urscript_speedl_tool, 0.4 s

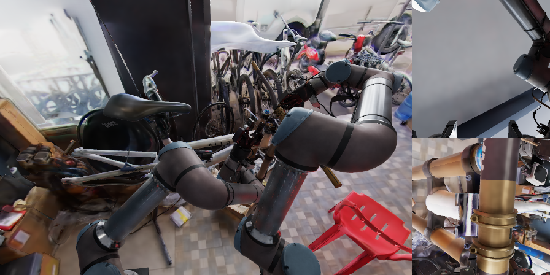R 324 599 761, -72 69 7, -68 -70 -20, 36. L 182 527 581, 43 -83 36, 78 54 32, 61. Camera 1841, -3 72 69, 100 3 0

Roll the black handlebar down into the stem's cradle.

speedl(in_tool([0.001, -0.009, 0.008, 0.01, 0.00, 0.00]), a=5) # right
rq_move(255) # right
speedl(in_tool([0.000, 0.001, 0.000, 0.00, 0.00, 0.00]), a=5) # left
rq_move(75) # left
